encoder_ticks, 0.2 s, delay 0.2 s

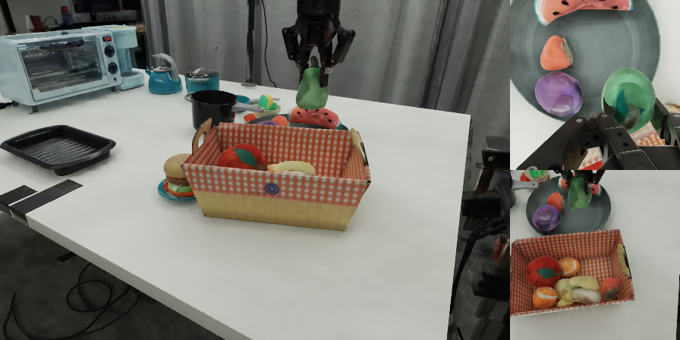R joints -23 15 10 -129 -4 143 -84, 528 -122 168, -1 1 -100, -96 27 1, 40. Camera 374 513 316, 35 -81 -47, -92 -40 -1
1782,2214,2166,583,2008,3674,1091,40

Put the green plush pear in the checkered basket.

1867,2152,2150,492,1967,3722,1455,0
